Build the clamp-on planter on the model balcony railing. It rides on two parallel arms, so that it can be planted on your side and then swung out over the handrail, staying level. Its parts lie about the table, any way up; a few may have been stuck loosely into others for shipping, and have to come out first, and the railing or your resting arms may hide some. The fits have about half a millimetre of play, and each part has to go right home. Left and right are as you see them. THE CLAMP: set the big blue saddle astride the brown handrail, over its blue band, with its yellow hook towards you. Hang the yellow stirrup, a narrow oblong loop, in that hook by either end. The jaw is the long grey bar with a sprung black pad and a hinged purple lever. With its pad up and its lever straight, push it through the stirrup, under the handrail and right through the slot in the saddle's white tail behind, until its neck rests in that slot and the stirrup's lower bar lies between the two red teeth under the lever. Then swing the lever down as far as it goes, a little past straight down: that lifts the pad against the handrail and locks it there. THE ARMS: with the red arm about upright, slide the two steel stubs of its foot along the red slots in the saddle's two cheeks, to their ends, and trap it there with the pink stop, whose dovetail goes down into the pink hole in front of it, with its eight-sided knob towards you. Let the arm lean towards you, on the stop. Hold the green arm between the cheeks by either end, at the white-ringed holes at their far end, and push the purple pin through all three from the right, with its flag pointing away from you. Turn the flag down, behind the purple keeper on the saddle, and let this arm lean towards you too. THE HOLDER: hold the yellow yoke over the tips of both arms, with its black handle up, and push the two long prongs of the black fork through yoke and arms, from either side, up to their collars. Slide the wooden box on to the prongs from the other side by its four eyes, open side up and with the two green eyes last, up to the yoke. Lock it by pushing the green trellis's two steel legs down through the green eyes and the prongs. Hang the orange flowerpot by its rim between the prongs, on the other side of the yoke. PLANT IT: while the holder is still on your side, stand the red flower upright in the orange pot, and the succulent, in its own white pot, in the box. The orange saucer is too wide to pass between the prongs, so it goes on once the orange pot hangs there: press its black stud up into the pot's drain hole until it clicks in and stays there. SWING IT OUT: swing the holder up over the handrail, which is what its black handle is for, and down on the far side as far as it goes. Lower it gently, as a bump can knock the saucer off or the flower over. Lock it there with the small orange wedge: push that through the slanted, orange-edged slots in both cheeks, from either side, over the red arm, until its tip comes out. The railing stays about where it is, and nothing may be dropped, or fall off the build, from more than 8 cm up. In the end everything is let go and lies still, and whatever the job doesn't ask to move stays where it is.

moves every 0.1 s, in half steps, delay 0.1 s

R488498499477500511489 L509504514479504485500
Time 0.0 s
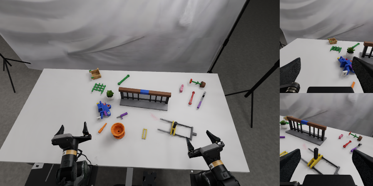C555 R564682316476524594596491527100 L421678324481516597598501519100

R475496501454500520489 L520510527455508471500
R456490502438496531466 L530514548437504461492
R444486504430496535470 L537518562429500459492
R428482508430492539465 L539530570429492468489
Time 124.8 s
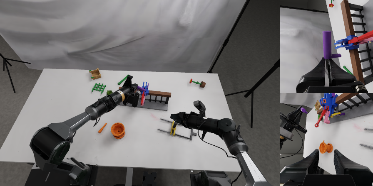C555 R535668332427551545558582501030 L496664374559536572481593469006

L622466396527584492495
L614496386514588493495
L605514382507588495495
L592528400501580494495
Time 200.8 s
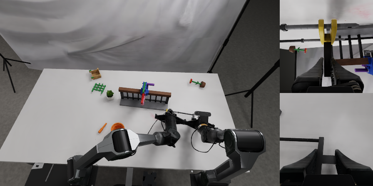C555 R582721354506570571599506486033 L543702356516551585402498520014

hold
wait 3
L496498499
L492496500
L492496500
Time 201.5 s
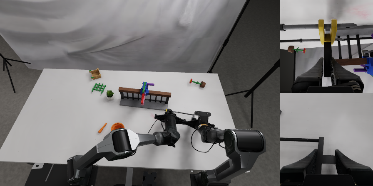C555 R582721354506570571599506486033 L542702356515551585402498519014

L487496501
L481496502
L483496502
L481496504
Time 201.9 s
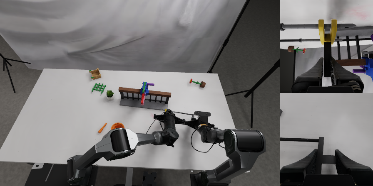C555 R582721354506570571599506486033 L541702356516551584402500519014

L478496505
L481496504
L481496504
L480496506
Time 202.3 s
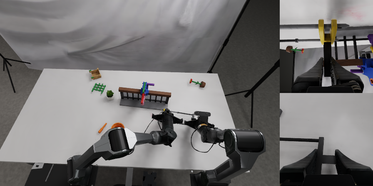C555 R582721354506570571599506486033 L539702357516552584402499519014

L483496504
L500500500500500500490
L500500500
hold
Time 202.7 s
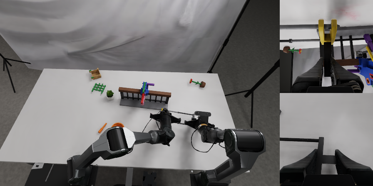C555 R582721354506570571599506486033 L536702358515552584402498518014

hold
L496500501
L491500502
L489500502
L483500502
L479500503
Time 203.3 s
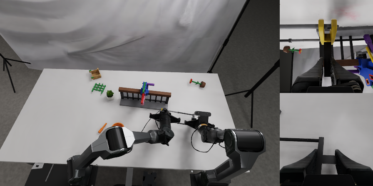C555 R582721354506570571599506486033 L535702358515552584402499518014

L481500502
L485498503
L489498502
L492498500
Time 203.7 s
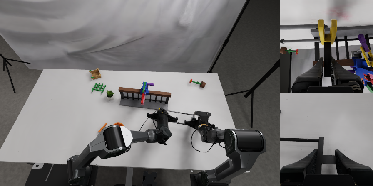C555 R582721354506570571599506485033 L531702359513552584402497517014

L494498499
L494496499
L501494496
L503490497501506496490
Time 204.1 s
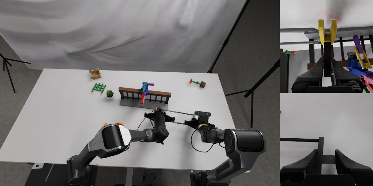C555 R582721354506570571599506485033 L528703360511552584401496516014

L503490497501506496490
L503490497501506496490
L501490496501506494490
L501490496501506494490
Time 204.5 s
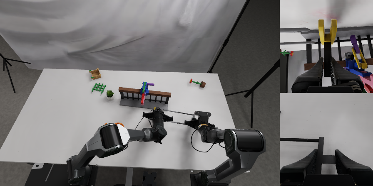C555 R582721354506570571599506485033 L525703360511553584401496516014

L503492495501506494490
L507492495501506496490
L513492495501506496490
L516490493501506496490
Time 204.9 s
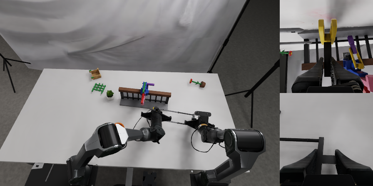C555 R582721354506570571599506485033 L523703360511553584401496516014

L516490493503506497490
L516490493503506497490
L514492493501504496490
L510496494
